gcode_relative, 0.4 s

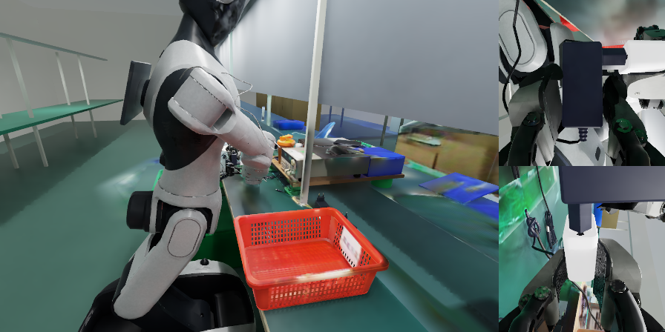R 245 398 89, 6 99 -15, 1 15 99, 22. L 182 420 114, -16 -77 -61, 97 -24 4, 30. Camera -16 -842 520, 21 92 -33, 98 -22 0

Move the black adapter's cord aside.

T1 G91 G1 X3.5 Y-1.5 Z-1.1 A-0.1 B0.5 C-0.2 S0.0
T2 G91 G1 X-10.2 Y33.9 Z27.2 A13.3 B-11.3 C-3.5 S0.0
